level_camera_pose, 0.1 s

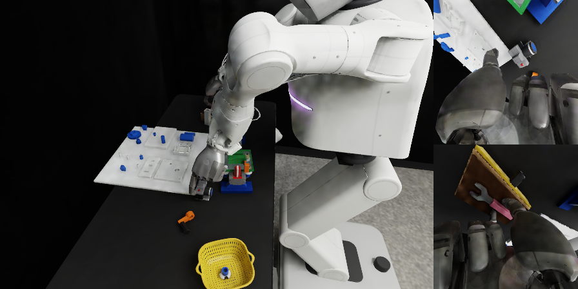R -11 670 1196, 7 98 16, 90 0 -43, 28, tips -46 -77 197, -43 -111 197, -24 -78 97, -5 -82 91, 16 -87 80. L -50 644 637, -6 95 32, -23 30 -93, 85, tips -58 48 199, -57 148 199, -25 77 99, -5 79 94, 14 83 85. Camera 733, 0 61 79, 100 0 0
R497667549507598516590500457028t500500500i500500500m500500500r500500500l500500500 L487661409494595532477530407085t500500500i500500500m500500500r500500500l500500500

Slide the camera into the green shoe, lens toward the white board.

R498661549507598517591501458031t500499500i500501500 L488669409496595531478529407087i500499500
